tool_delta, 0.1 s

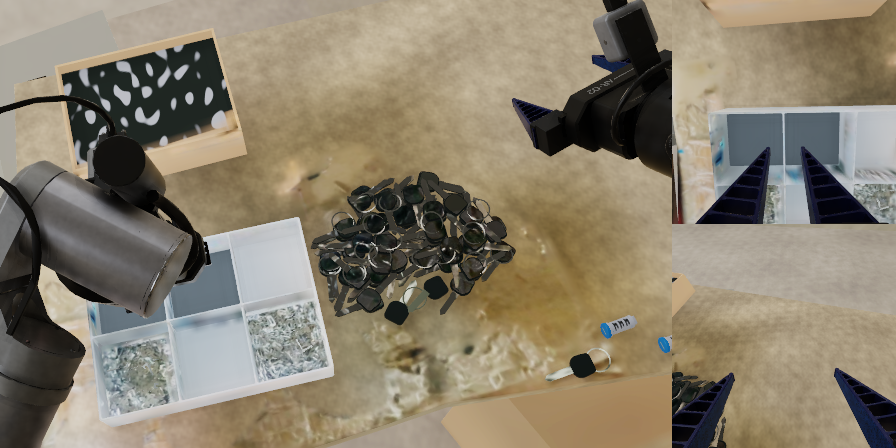R 234 729 460, -43 58 69, 86 1 52, 103. L -183 792 270, -6 96 28, 98 -1 22, 32. Camera 854, 0 93 38, 100 0 0

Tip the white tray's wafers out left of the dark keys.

L499499525500499500501
